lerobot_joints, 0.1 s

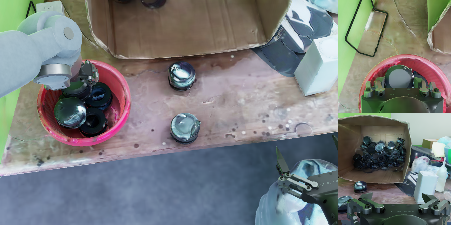R joints -98 81 34 127 9 -14 -5, 421 -219 151, 95 12 -28, 13 -99 0, 103. L joints -38 -60 100 -75 -154 26 -39, 622 200 62, 27 2 -96, 7 -100 0, 61. Camera 117 51 967, 42 -4 -90, -9 -100 0
{"right_j1.pos": -97.5, "right_j2.pos": 80.6, "right_j3.pos": 34.5, "right_j4.pos": 127.1, "right_j5.pos": 8.8, "right_j6.pos": -13.9, "right_j7.pos": -4.8, "right_grip.pos": 100, "left_j1.pos": -38.3, "left_j2.pos": -60.4, "left_j3.pos": 100.1, "left_j4.pos": -74.7, "left_j5.pos": -154.2, "left_j6.pos": 26.5, "left_j7.pos": -39.3, "left_grip.pos": 59}

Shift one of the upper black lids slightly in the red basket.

{"right_j1.pos": -97.5, "right_j2.pos": 80.6, "right_j3.pos": 34.5, "right_j4.pos": 127.1, "right_j5.pos": 8.8, "right_j6.pos": -13.9, "right_j7.pos": -4.8, "right_grip.pos": 100, "left_j1.pos": -37.2, "left_j2.pos": -58.8, "left_j3.pos": 97.8, "left_j4.pos": -75.8, "left_j5.pos": -152.8, "left_j6.pos": 26.6, "left_j7.pos": -40.8, "left_grip.pos": 44}
